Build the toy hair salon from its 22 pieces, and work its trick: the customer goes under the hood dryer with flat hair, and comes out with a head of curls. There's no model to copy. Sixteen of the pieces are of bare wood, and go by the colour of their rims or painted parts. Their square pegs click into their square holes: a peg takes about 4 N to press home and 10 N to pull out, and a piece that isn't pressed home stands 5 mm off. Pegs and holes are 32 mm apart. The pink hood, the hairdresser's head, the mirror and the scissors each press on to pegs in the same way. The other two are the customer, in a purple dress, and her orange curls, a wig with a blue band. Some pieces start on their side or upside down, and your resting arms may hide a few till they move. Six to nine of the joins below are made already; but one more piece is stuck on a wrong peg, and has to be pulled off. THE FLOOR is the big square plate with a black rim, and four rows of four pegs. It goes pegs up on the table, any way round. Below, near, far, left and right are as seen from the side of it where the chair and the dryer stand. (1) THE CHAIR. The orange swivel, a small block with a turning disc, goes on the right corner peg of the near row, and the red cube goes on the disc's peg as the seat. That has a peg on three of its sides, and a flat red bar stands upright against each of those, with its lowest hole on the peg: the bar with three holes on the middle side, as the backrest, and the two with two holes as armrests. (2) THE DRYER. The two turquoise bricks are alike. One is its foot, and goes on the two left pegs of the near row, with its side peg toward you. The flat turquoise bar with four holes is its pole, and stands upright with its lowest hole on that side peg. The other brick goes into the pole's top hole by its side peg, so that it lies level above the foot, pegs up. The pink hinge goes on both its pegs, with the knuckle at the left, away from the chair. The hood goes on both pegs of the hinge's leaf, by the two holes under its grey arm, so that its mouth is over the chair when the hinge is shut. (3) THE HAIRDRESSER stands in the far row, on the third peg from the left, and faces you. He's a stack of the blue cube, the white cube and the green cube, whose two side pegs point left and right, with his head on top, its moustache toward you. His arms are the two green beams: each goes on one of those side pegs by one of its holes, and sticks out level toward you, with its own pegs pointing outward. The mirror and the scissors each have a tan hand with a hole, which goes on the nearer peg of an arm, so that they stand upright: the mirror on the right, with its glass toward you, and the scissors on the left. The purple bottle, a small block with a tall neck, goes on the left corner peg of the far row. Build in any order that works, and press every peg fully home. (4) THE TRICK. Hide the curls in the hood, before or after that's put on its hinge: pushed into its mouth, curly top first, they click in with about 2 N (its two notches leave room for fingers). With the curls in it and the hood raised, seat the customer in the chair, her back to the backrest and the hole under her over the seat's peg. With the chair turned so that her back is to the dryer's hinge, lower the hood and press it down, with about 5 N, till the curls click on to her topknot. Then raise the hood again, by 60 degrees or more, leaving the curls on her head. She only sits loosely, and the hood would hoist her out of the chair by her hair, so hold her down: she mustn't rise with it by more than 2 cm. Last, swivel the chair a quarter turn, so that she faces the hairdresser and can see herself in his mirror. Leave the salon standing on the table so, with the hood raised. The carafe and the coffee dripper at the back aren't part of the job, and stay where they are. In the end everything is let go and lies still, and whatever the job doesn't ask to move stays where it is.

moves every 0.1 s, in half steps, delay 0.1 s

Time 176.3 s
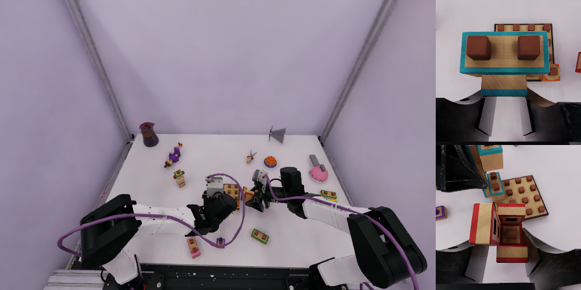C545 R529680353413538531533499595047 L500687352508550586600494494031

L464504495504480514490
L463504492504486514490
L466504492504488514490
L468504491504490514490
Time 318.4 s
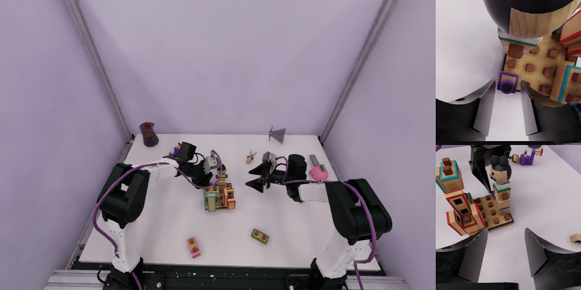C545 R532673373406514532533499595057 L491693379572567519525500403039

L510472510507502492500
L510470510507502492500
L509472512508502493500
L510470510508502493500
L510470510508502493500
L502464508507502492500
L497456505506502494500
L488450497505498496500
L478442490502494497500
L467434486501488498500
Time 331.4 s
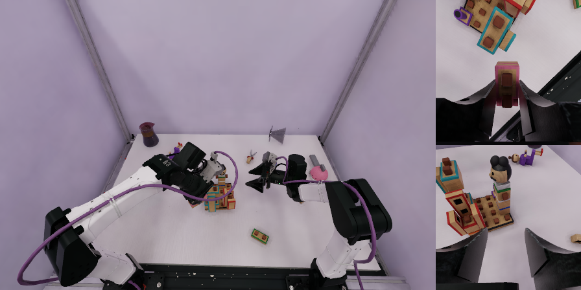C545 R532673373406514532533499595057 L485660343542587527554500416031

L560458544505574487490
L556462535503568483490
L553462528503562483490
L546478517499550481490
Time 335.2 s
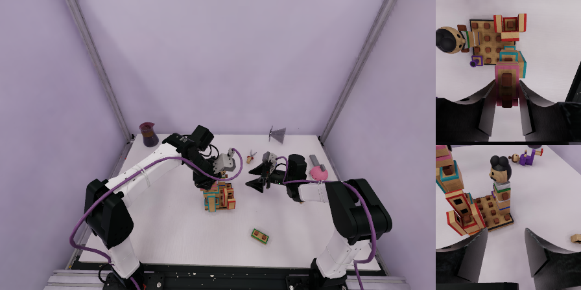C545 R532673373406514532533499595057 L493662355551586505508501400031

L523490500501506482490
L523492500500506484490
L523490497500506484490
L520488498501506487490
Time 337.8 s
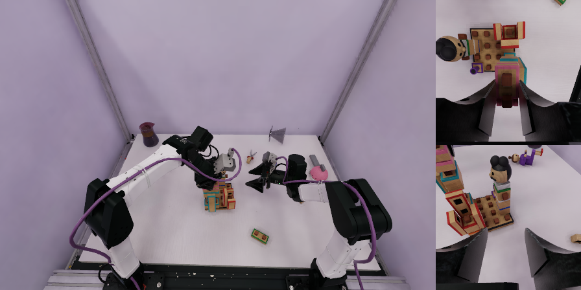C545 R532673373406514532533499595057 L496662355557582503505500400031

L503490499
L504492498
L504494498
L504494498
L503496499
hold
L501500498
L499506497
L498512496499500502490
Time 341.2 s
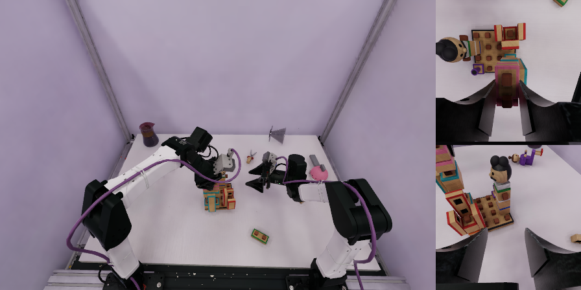C545 R532673373406514532533499595057 L496662355558581504505502400031

L500500493
L501498494
L501500494497502501490
L502504497
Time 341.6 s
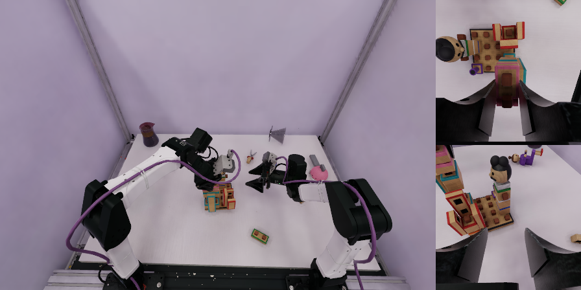C545 R532673373406514532533499595057 L496663355558582504505501400031

L502506497
L502506497
L502506497
L502504497
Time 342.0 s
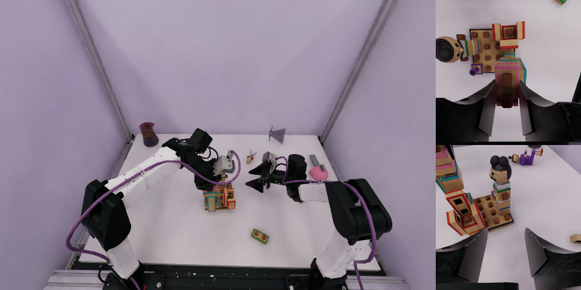C545 R532673373406514532533499595057 L496664355558582504505501400031

L502502497
L502502497
L502502497
L502502497
L502502497
L502502497
L502502497
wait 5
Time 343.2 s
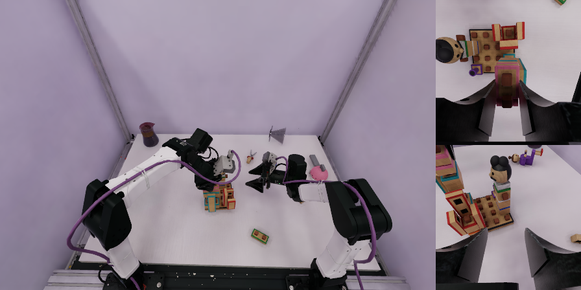C545 R532673373406514532533499595057 L496664355558582503505501400031

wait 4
L492516493496498507490
L486532492493498512490
L486532492493498512490
L478542490491496516490
L475548488489496519490
L470554488488496521490
L470556485487496523490
L466558483486496524490
L463560481486496524490
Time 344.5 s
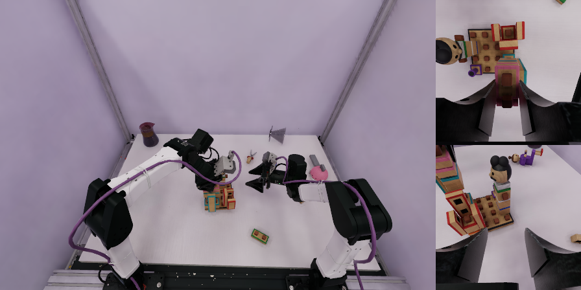C545 R532673373406514532533499595057 L496665355557582503504500400031

L459560479485496526490
L456566477484494528490
L452568475483494529490
L452568475483494529490
L454568476483494529490
L454568476483494529490
L454568476483494529490
L454568476483494529490
L452568475483494529490
L452568475483494529490
L454568476483494529490
R523504504499510497500 L469542487490496517490
R547506506498520496500 L484516495496498507490
R585510509495536493508 L499490506504500498490
R615510513492548491508 L514466515511500485490
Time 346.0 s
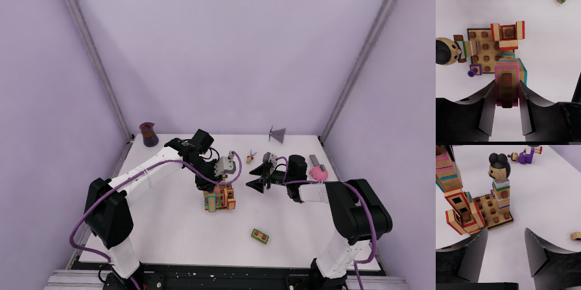C545 R534674373408515535535500594058 L496665355557582502504500400031

R637506514486558488510 L514466515510500487524
R645510512479562484505 L511468513509500489524
R648520507469566482509 L511468513509500489523
R650528501462566483507 L506472517512498491500
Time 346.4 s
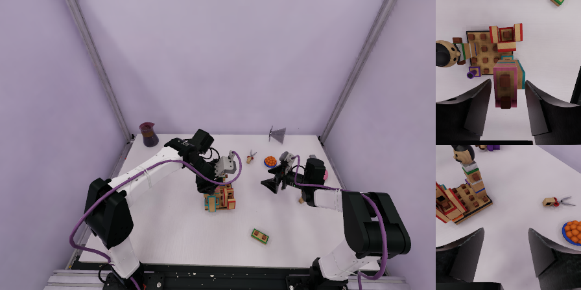C545 R554674376422522558560502580069 L497665354558581501503499400053

R649536493454568483510 L499470518510498494500
R649536493450568483506 L492464518512498495500
R652526497450566483509 L488454516511496497500
R655516499453566482506 L486450513511496497500
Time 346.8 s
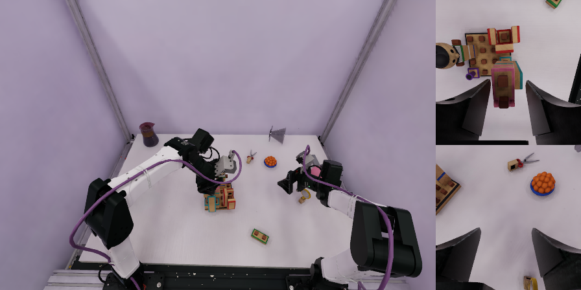C545 R576678376446540574583511555080 L497664353559581500503498400054

R653518491453564482500 L484440507512498495500
R645526484450562483500 L483434502513496494500
R636538477449558484500 L484422521511494476500
R629548473450554487500 L486408540510492459500
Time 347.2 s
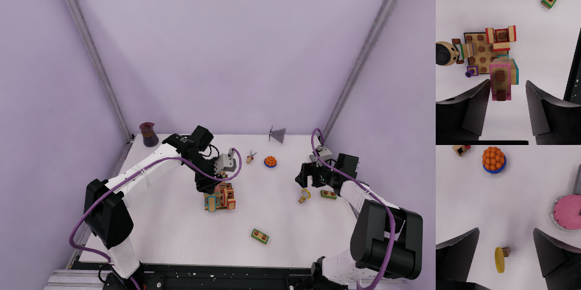C545 R598678377474558577596510525085 L497660352559581498502496400054

R615554465453552489500 L485402579510490439500
R605552461457548491500 L487404608513490429500
R591548462464542491500 L503434624517494427506
R584544466468538491500 L521464632519500430506
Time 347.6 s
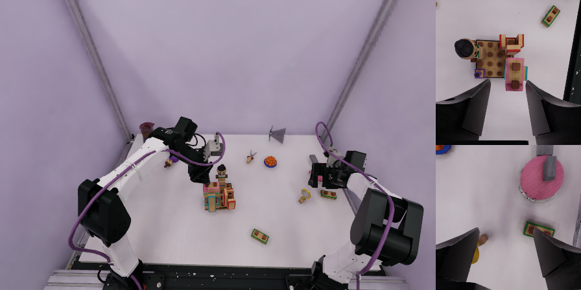C545 R614685374494575566600507501085 L493652361576565500509491401055

R575540467475534491500 L530512612520504442505
R567534472479532493500 L528546592518504453500
R557526477483528493500 L515558562520502465500
R552520482485524494500 L508552551523500472500
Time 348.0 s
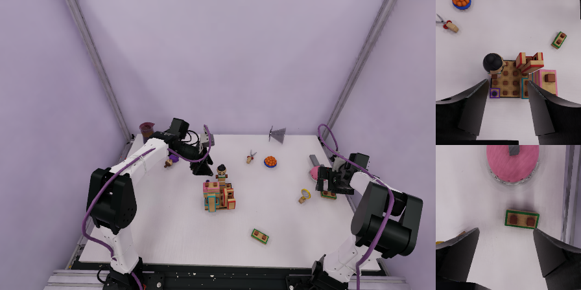C545 R623691369505582557599503486085 L497659373589545499505488401060

R539510488490518494500 L501542542526498478500
R529504494493512496500 L498540540526496483500
R521500496497510498500 L494534538526494487500
R517498498498508499500 L492532537525494489500
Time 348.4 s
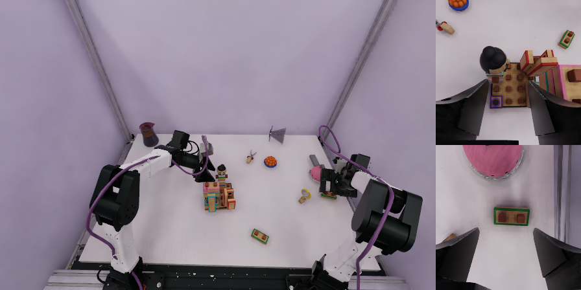C545 R626694368510585552598500481085 L498671374593537499503490400060

R514498499498508499500 L491526536522494490500
R514498499498506499500 L489520535521494491500
R514498499498506499500 L488506532517492494500
R514498499498506499500 L487494531516492496500
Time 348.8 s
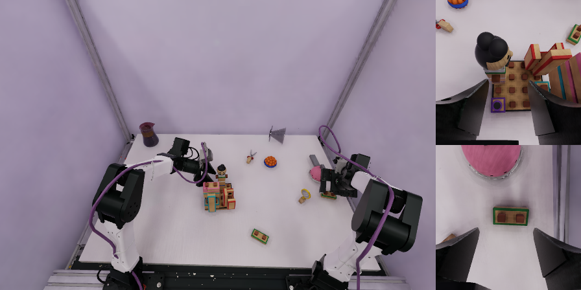C545 R627694367511585552598500480085 L499678375594535500502494400060

R514498499498506499500 L488484530515492495500
R514498499498506499500 L486484529514492496500
R514498499498506499500 L485486526511492497500
R514498499498506499500 L484488523511492497500
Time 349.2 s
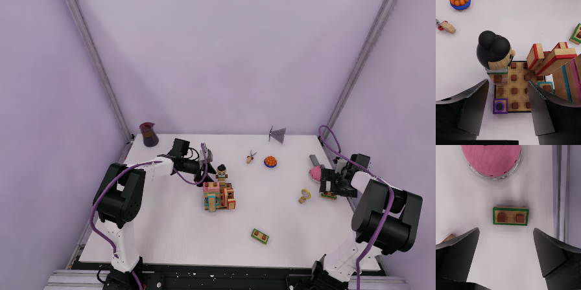C545 R627694367511585552598499480085 L499678375594534501502496400060

R512498500 L484488523511492497500
R508500498 L484488523511492497500
L484486523511492497500
L484486523511492497500
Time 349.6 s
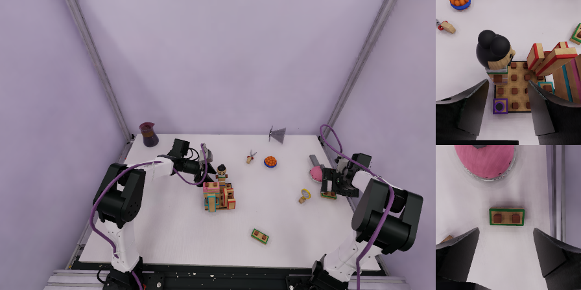C545 R628693368513585551598499478085 L499678375594534501502496400060

L484486523510492499500
L484486523510492499500
L484486523510492499500
L484486523510494499500
L484486523510494499500
L484486523510492499500
L484486523510492499500
L484486523510492499500
L484486523510492499500
L484486523510492499500
L484486523510492499500
L487486523510494499500
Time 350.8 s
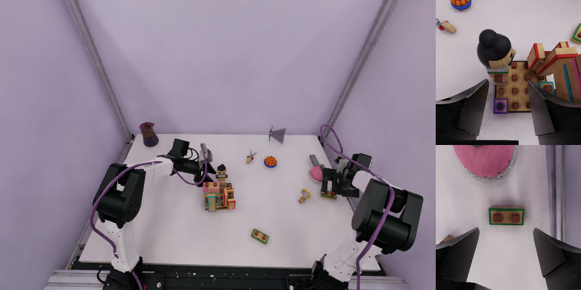C545 R628693367513585551597499478085 L499678376594533501503497400060

L491488516508496498500
L497490510507498500500
L499490506
L498492503
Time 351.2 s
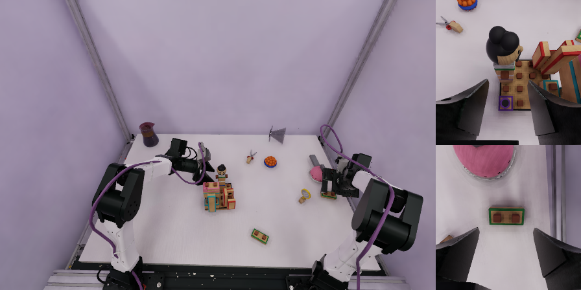C545 R628693367513585551597499478085 L497678378594533504504499400060

L498492503
R501514505 L498492503
R502524508 L498492503
R503528511 L500490504
R505524515 L500492504
R506518517505500499500 L500492504
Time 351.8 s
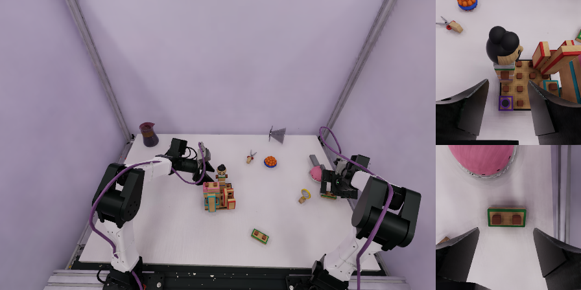C545 R628697367512586549597500477085 L497678378594533504504499400060

R505516519508500498500 L498492503
R504516516506500497500 L498492503
R503516515506500497500 L498492503
R501518514 L498492503
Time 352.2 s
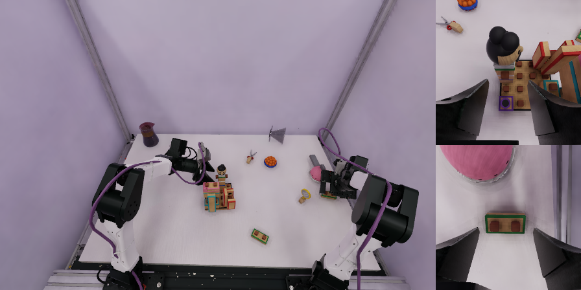C545 R629699369512586550597500477085 L498678378594533504504499400060

R500518512 L498492503
R498516508 L498492503
R497510505 L498492503
R497506505 L499492502
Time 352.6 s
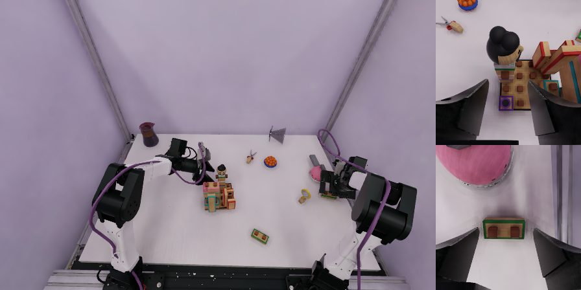C545 R630701370512586550597500477085 L497678378594533504504499400060

R496506502 L499492502
R496506502 L499492502
R495506501 L499492502
R495506501 L501492503
R495506501 L501492503
R497506501 L499492502
R497506501 L499492502
R496506500 L499492502
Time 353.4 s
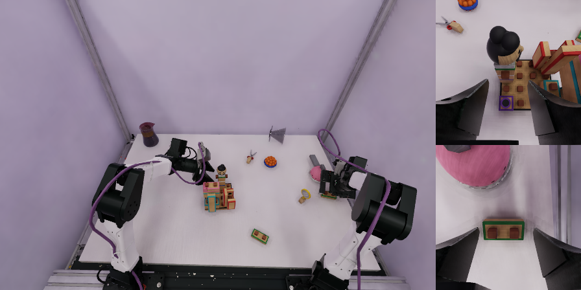C545 R630701370513585551597499476085 L497678378594533504504499400060

R494508499 L499492502
R495508497 L499492502
R495508497 L499492502
R495508497 L499494502
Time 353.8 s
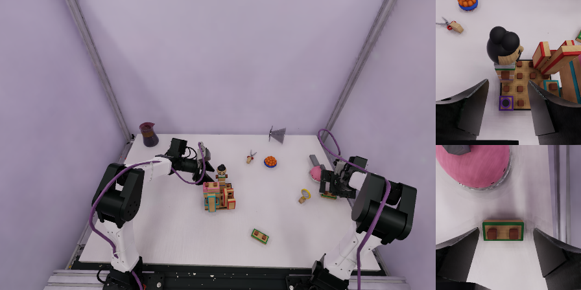C545 R630701371513585551597499476085 L497677378594533504504499400060

R495508497 L501496503
R496508495
R496508495
R495508497 L499504502
